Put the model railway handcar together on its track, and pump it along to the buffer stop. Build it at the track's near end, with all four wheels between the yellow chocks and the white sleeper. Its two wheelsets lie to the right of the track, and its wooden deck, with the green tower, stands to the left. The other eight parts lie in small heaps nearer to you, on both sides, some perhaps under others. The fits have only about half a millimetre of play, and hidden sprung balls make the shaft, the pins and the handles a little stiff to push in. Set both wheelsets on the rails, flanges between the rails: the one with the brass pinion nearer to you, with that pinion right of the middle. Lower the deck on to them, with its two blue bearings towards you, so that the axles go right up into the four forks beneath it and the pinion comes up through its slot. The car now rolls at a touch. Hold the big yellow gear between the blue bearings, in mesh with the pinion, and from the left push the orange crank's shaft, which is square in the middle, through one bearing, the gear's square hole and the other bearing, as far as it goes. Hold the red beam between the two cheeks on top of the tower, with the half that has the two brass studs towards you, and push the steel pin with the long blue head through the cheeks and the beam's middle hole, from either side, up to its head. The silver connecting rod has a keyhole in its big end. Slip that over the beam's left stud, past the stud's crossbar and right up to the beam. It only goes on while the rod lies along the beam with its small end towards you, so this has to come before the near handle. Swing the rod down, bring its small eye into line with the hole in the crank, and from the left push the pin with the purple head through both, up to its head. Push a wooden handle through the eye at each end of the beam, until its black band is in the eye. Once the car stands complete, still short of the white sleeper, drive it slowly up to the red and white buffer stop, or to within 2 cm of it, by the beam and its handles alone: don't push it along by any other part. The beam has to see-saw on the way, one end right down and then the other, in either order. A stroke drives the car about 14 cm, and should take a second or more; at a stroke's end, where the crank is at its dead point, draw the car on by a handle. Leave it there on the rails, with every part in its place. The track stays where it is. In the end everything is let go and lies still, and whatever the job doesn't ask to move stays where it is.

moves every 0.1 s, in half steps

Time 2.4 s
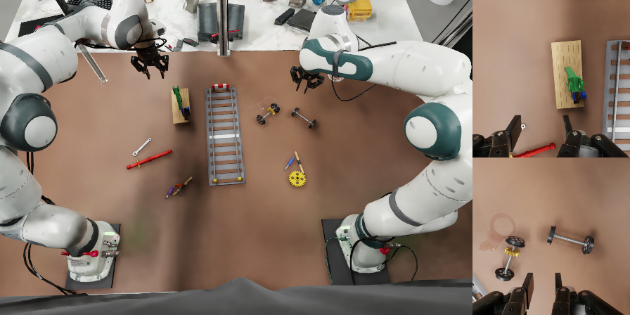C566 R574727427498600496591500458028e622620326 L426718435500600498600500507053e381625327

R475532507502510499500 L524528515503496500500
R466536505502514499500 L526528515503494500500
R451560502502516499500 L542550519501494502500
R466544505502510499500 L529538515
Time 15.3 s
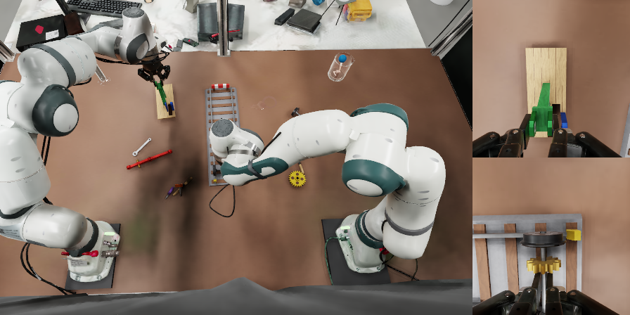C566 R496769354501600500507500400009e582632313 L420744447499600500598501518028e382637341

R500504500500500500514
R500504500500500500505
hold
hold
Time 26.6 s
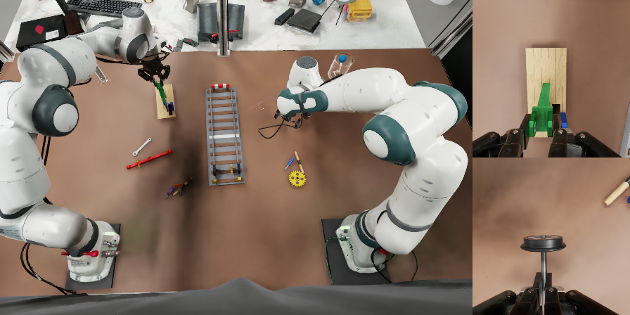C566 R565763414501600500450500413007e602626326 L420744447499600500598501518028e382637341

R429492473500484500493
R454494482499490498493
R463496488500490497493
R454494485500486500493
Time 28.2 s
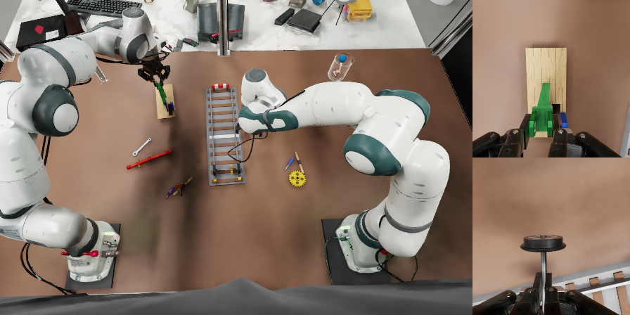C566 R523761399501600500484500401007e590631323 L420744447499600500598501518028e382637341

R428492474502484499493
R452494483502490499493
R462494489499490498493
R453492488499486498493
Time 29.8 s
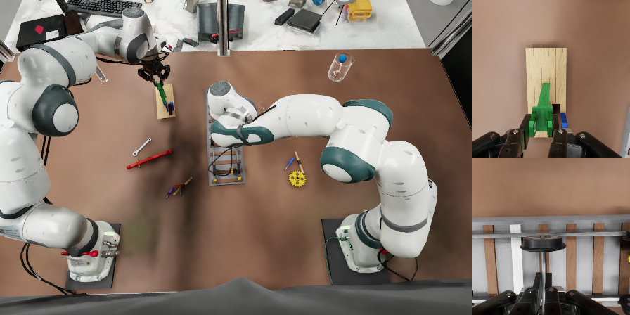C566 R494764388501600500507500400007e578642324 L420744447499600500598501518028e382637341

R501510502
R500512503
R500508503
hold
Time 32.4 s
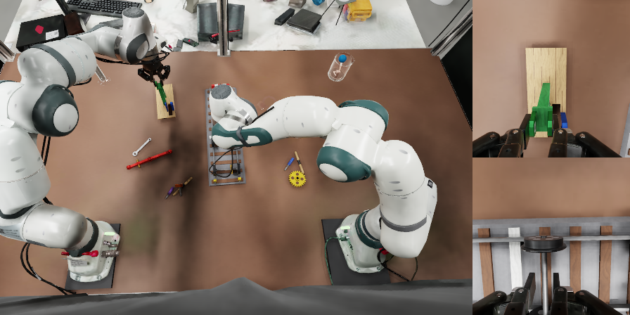C566 R495769389501600500507500400024e576644325 L420744447499600500598501518028e382637341

hold
hold
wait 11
R503462498 L504462495
R506424498500498503500 L507422492
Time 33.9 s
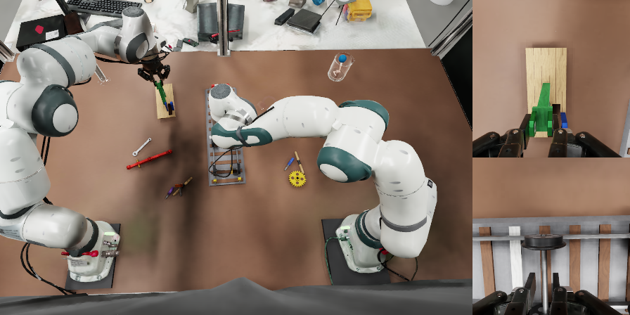C566 R495768389501600500507500400023e576643324 L420743447499600500598501518028e382637340

R526406485496496505500 L520394480
R546420475493492508500 L530398470
R560458470493490510540 L543440460
R560470470495490514540 L544464459499502498490
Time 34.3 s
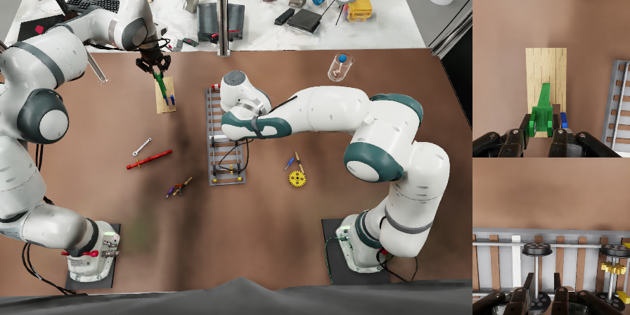C566 R504751385496600497513497401030e589630319 L426724441499600500598501517028e382630333

R560476467495490514540 L543470457
R536484478496494508540 L525478473
R536486478494494509540 L528486471
R543488475494490512534 L538494464499502498490
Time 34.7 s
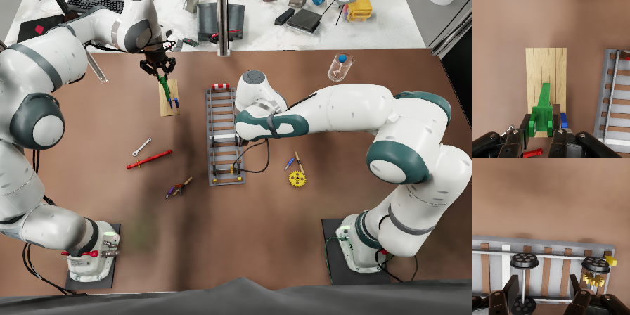C566 R511748381491599494517495402063e596624316 L431721436499600500599501517028e383627329

R567484466494490515524 L556492448
R547484477497494510515 L541486464
R538492474497494510505 L531492469
R544498472497490512500 L535496463
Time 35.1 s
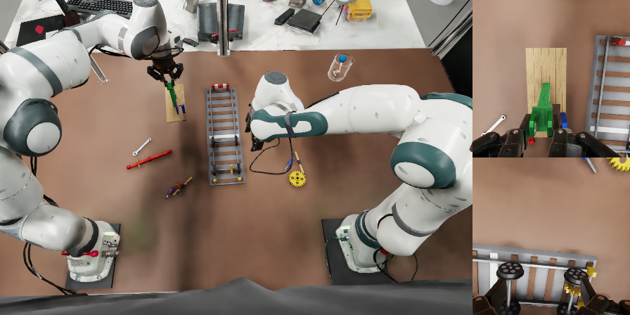C566 R523746375483598489524493403087e607618311 L440720427499600500599501515028e384625324

R569494465495490516500 L556496445500502497490
R549490475496494511500 L543490460
R539496475497492510500 L531492469
R545502473497490512500 L533496467
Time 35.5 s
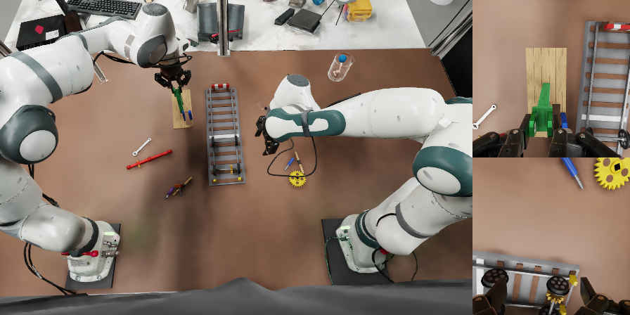C566 R533745369476596485531493405087e615615306 L448720419499600500599501514028e385623321

R570500467495490516500 L556494448500502500490
R550494477498494511500 L544490459
R539502478497494510500 L534492469
R542514473497490512500 L533494467
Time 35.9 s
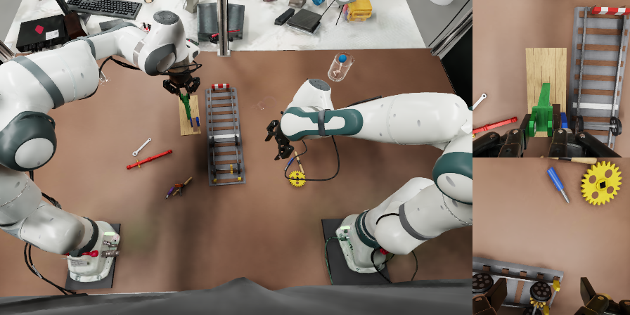C566 R543746364470593481537493407087e622613301 L457720410499600500599501514028e387622318

R566518468496490515500 L553494447499502498490
R545504481500494510500 L541492461
R533514480499496508500 L531492469
R537530479497494510500 L535494466
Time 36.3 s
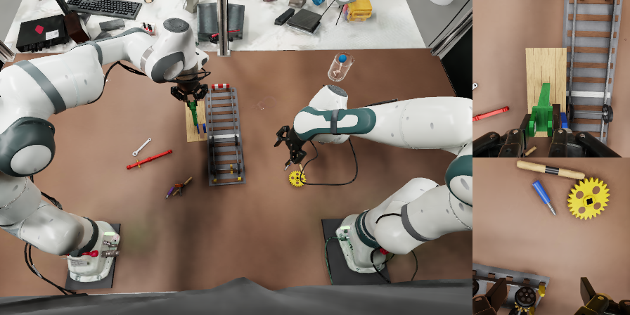C566 R553749359464590477542494409087e627612299 L465719402499600500599501512028e388621315

R559544472497492512500 L557494446500502500490
R538524487500494510500 L543492460
R526524485500496510500 L529492473
R533534480500494510500 L530492470499500498490
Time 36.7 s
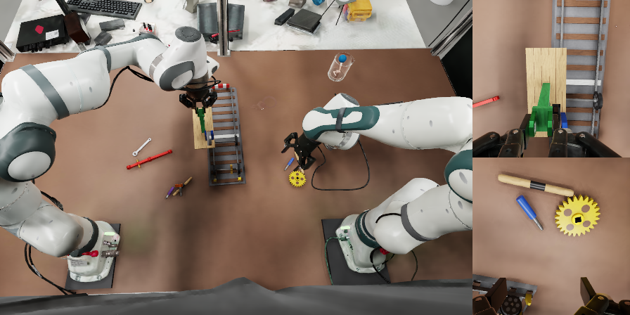C566 R560754356459588475545496411087e628612299 L472719395499600500599501512028e390621314

R552552473498494511500 L551492448
R535534486500496507500 L541492459
R527530489499496508500 L533492467500502500490
R534538482500494510500 L535492466
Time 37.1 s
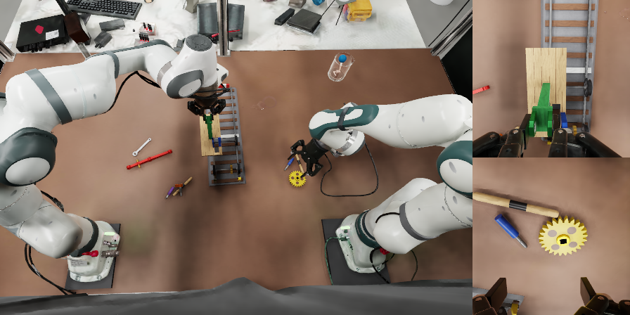C566 R569763351454584472549498413087e626613304 L481719386499600500599501510028e392621312

R552554476498494514500 L554490449
R535536486499496508500 L541492461
R509508498 L531496474
R494496502 L529498475500500500490
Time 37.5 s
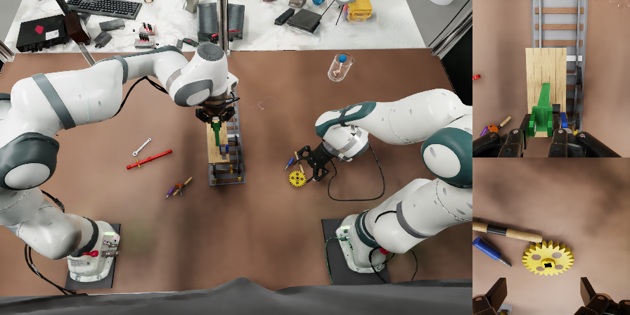C566 R575769349451582470551499414087e623614309 L489718378499600500600501510028e394621311

R498498497 L542498463
L532496476
L515504494
L510512497499502498490
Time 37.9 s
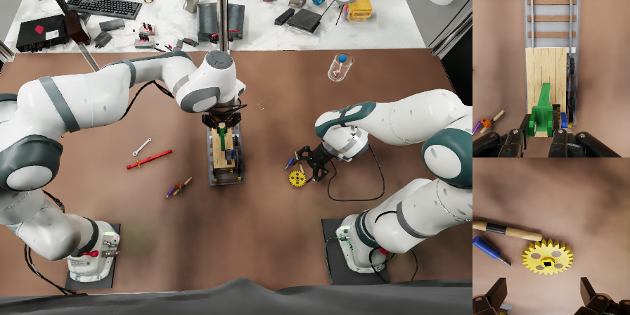C566 R575769349451582470551499414087e623614309 L494720373499600500600501509028e396622311

L518514487
L516508488
L505504496
L502506503
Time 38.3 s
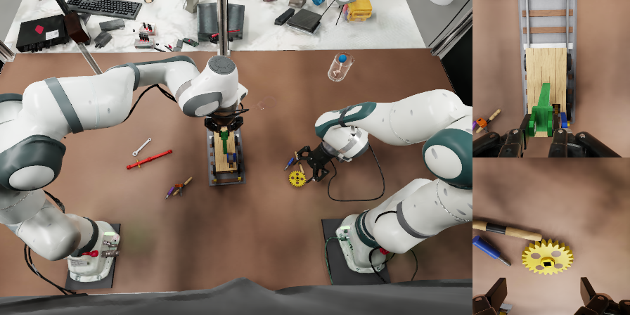C566 R575769349451582470551499414087e623614308 L495722371499600500600501508028e397622311

L502512503
L504512502
L503510500
L503504500
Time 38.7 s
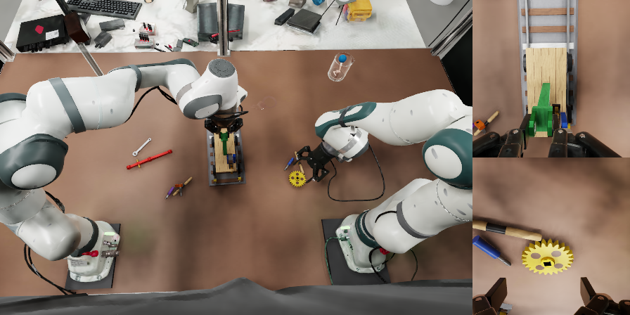C566 R575769349451582470551499414087e623614308 L495725371499600500600501508028e397623312

hold
L504496502
L504496502
L504496502
L503496500
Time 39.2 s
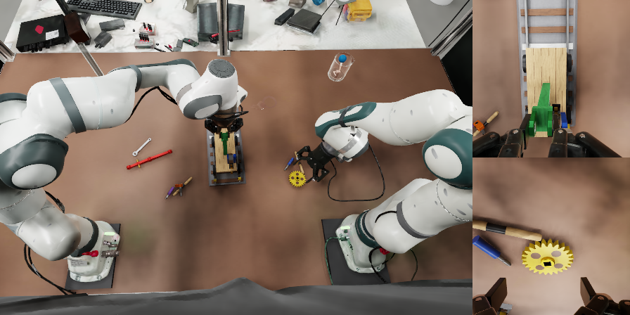C566 R575769349451582470551499414087e623614308 L495725372500600500600500508028e397623312

hold
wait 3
L502512499
L500524500
L500530500
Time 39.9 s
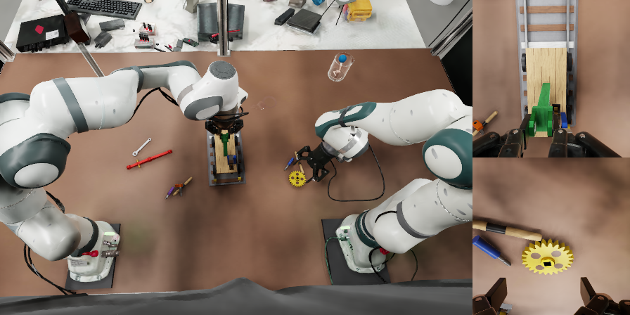C566 R575769349451582470551499414087e623614308 L496728371500600499600500508028e398623313

L498528501
L500512500
L500510500
L500512503
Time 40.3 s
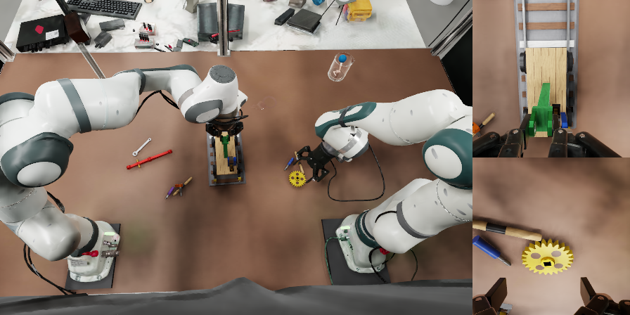C566 R575769349451582470551499414087e623614308 L496731371500600499600500508028e398624313

L500512503
L500510503
L500508500
L498510501
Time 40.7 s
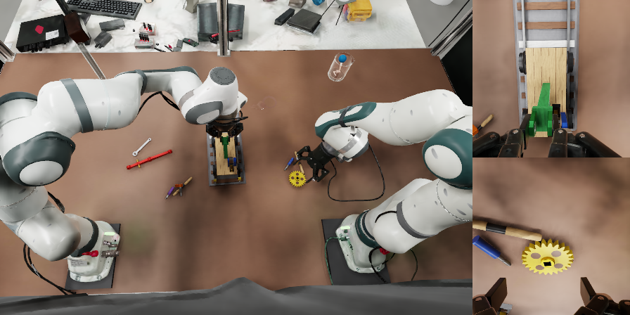C566 R575769349451582470551499414087e623614308 L496733371500600499600500508028e399624314

L498512501
L498512501
L500510500
L500508500
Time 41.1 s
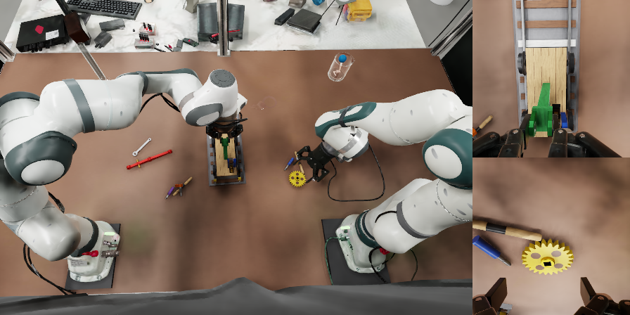C566 R575769349451582470551499414087e623614308 L496735371500600499600500508028e399625314

hold
L500500503500498500522
L500500503500498500522
L498500501500500500522
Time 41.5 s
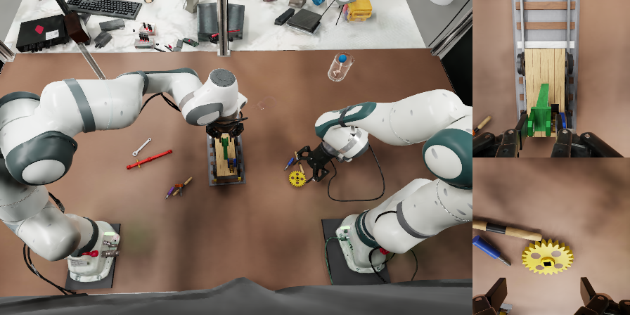C566 R575769349451582470551499414087e623614308 L496735372500600500600500509040e399625315

L495506496500500500514
L498506497500500500506
hold
hold
